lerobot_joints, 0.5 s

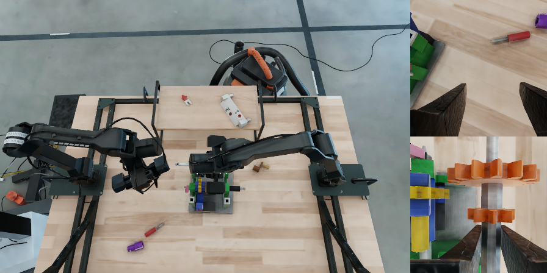R joints 6 119 110 -68 19 4, 10 -11 162, 28 26 -92, 96 -4 28, 16. L joints 2 75 54 -55 27 66, -65 202 151, -44 -23 -87, -40 92 -4, 47. Camera -295 -10 1042, 43 2 -90, 0 -100 -2
{"right_j1.pos": 6.1, "right_j2.pos": 118.8, "right_j3.pos": 109.6, "right_j4.pos": -67.8, "right_j5.pos": 18.5, "right_j6.pos": 3.5, "right_grip.pos": 20, "left_j1.pos": 2.4, "left_j2.pos": 74.6, "left_j3.pos": 53.8, "left_j4.pos": -54.6, "left_j5.pos": 26.6, "left_j6.pos": 66.1, "left_grip.pos": 59}

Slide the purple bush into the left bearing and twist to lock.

{"right_j1.pos": 6.1, "right_j2.pos": 118.8, "right_j3.pos": 109.6, "right_j4.pos": -67.8, "right_j5.pos": 18.5, "right_j6.pos": 3.5, "right_grip.pos": 0, "left_j1.pos": -7.0, "left_j2.pos": 80.9, "left_j3.pos": 56.3, "left_j4.pos": -59.1, "left_j5.pos": 25.0, "left_j6.pos": 80.1, "left_grip.pos": 59}
